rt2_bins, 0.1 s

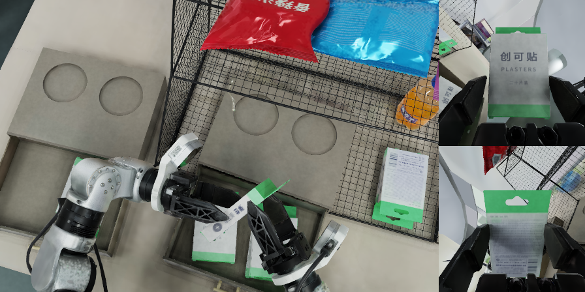R 268 12 215, 70 66 26, 52 -22 -83, 66. L 256 51 198, -9 -98 18, -52 20 83, 77. Camera 73 16 934, 34 9 -94, 26 -97 0

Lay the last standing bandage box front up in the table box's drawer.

0 128 128 128 128 128 128 70 128 128 127 128 128 129 47
